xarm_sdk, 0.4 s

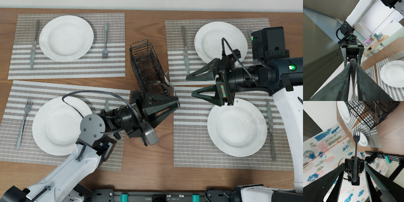R 281 -70 322, 7 87 -49, -56 -37 -74, 45. L 227 -15 333, 21 -94 28, -58 -35 -73, 13. Camera 28 50 907, 34 -2 -94, 1 -100 2
right.set_servo_cartesian([281.5, -70.2, 321.5, -123.5, 27.5, -21.9])
right.set_gripper_position(423)
left.set_servo_cartesian([227.3, -14.5, 332.8, -68.9, -38.1, 179.3])
left.set_gripper_position(122)

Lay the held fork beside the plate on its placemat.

right.set_servo_cartesian([286.8, -63.4, 309.7, -122.5, 29.9, -21.6])
right.set_gripper_position(424)
left.set_servo_cartesian([227.8, -14.2, 331.0, -69.0, -38.3, 179.7])
left.set_gripper_position(0)
